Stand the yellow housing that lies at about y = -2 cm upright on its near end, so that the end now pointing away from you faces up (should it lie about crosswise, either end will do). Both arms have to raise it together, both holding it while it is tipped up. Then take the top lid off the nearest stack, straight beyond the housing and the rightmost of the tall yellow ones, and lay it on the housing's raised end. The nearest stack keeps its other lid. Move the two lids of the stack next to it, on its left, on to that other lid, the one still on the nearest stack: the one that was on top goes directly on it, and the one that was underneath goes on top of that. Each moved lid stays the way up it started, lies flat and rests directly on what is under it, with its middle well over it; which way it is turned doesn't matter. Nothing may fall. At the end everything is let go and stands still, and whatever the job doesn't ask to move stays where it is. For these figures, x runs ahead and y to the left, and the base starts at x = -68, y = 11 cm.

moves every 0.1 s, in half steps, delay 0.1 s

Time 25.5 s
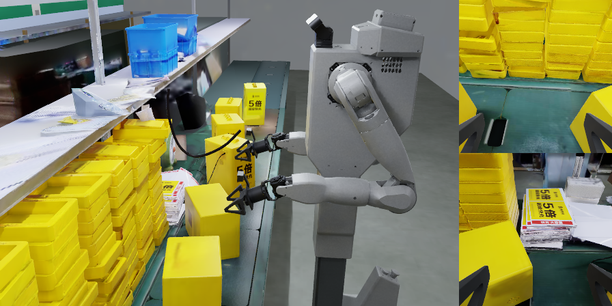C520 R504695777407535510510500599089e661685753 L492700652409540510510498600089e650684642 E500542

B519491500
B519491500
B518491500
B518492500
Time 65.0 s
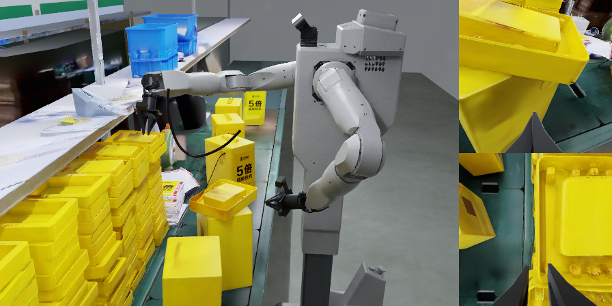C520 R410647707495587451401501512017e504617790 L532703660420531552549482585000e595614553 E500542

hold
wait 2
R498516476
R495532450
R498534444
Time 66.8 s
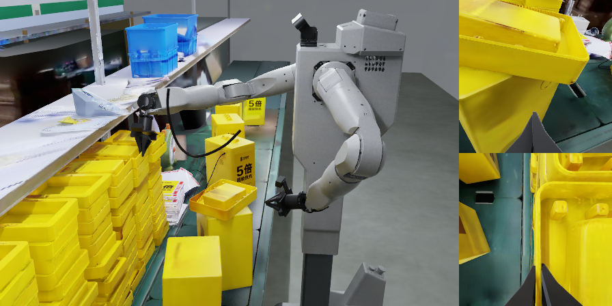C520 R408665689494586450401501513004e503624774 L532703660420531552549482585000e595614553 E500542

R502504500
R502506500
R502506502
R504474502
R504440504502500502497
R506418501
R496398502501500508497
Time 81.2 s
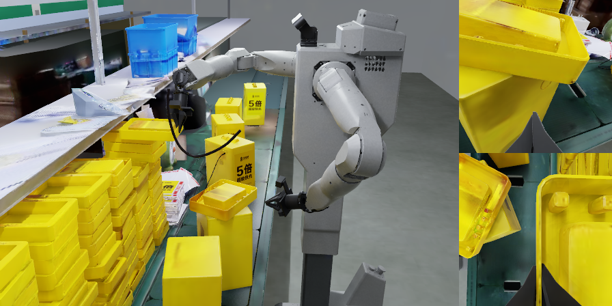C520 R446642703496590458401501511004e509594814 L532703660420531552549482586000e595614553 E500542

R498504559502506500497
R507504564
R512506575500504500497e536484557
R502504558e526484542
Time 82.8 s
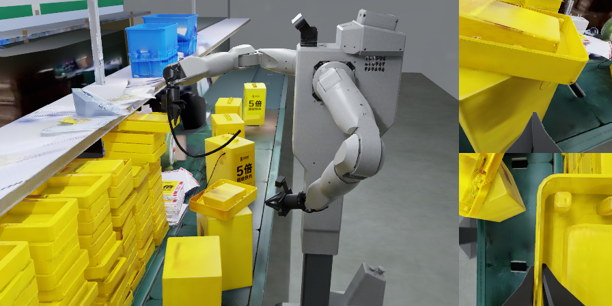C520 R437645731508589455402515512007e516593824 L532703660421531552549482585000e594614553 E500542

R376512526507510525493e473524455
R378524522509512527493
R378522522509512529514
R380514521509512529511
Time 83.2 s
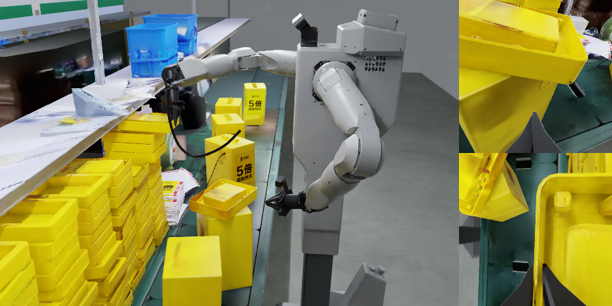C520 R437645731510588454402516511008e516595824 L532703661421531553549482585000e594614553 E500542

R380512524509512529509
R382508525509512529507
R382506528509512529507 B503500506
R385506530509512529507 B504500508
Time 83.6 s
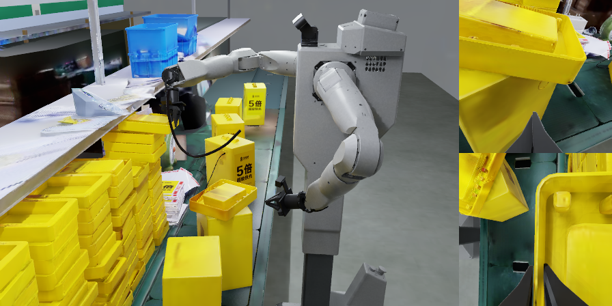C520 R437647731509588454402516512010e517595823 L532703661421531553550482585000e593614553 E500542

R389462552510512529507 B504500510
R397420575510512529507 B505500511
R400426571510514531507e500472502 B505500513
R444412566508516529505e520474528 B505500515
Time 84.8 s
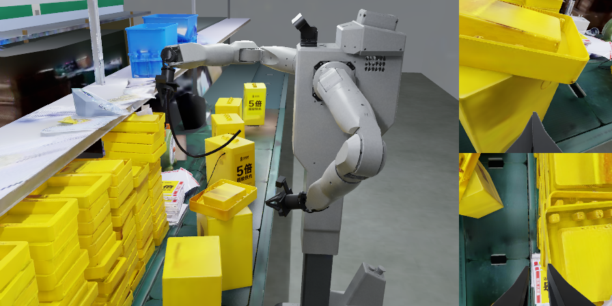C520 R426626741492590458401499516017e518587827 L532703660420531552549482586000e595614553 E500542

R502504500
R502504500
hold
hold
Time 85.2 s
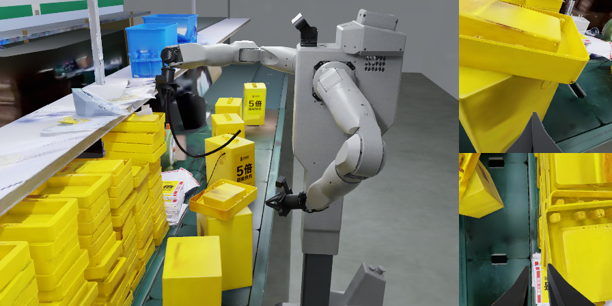C520 R426626741493590458401499516017e518587827 L532703660420531552549482586000e595614553 E500542

hold
hold
hold
hold
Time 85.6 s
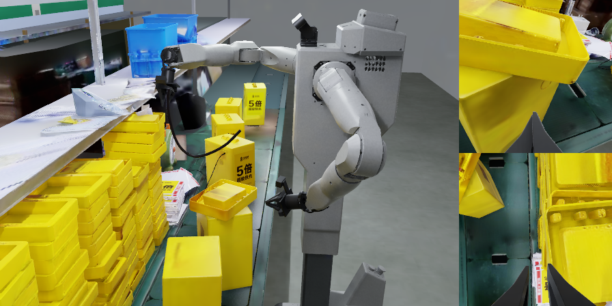C520 R426627741493590458401500516017e518587827 L532703660420531552549482586000e595614553 E500542

hold
hold
hold
hold
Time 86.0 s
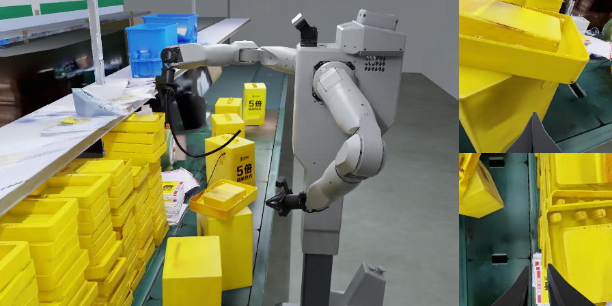C520 R426627741493590458401500516017e518587827 L532703660420531552549482586000e595614553 E500542

done
